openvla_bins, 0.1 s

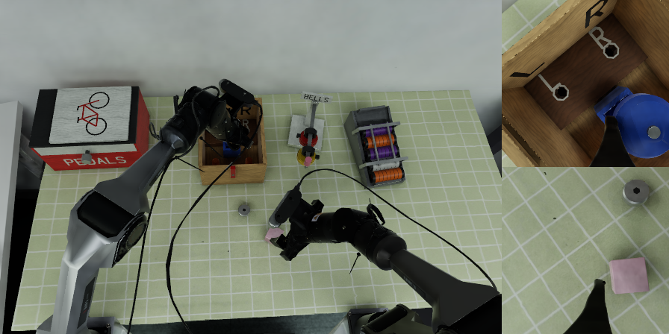R 73 139 844, -47 17 87, 54 -72 44, 64. L -45 -77 901, 18 15 97, 80 55 -24, 45. Camera 909, 4 -42 -91

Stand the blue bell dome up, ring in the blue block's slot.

128 129 129 130 128 124 163 128 128 128 128 128 128 88
